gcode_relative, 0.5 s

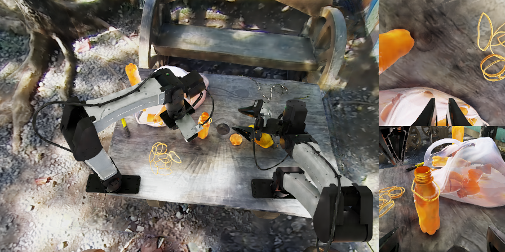R 210 -148 163, 34 91 -22, 94 -35 -2, 76. L 186 59 156, 2 -9 -100, -62 78 -9, 12. Camera -189 11 878, 46 2 -89, 3 -100 -1

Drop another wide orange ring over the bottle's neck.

T1 G91 G1 X0.0 Y0.0 Z0.0 A0.0 B0.0 C0.0 S75.2
T2 G91 G1 X-21.8 Y45.8 Z-86.7 A4.0 B2.1 C-9.2 S11.0
